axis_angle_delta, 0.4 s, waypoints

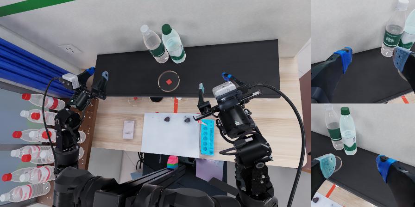R 321 -195 422, 88 40 -25, 41 -91 1, 55. L 379 193 398, 92 -33 -21, -34 -94 0, 55. Camera 151 -212 897, 20 34 -92, 8 -94 -33

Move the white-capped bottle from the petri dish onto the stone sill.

right position: 0.0 0.0 0.0; rotation: 0.65 -0.74 -0.17 0.1; gripper: 5.6
left position: 1.7 -1.9 -0.5; rotation: 0.17 0.56 -0.81 4.7; gripper: 5.6
